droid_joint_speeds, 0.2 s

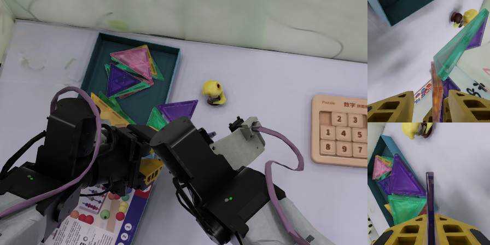R joints 48 84 54 -27 17 94, 275 8 116, 56 20 -80, -60 -58 -56, 5. L joints -15 70 30 -6 33 -96, 268 63 104, 42 -68 -60, 75 -11 65, 32. Camera 56 -2 817, 35 4 -94, 11 -99 0

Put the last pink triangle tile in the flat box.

[0.00, 0.00, 0.00, 0.00, 0.00, 0.00, 1.00, -0.01, 0.01, 0.00, 0.01, -0.01, -0.01, 0.66]
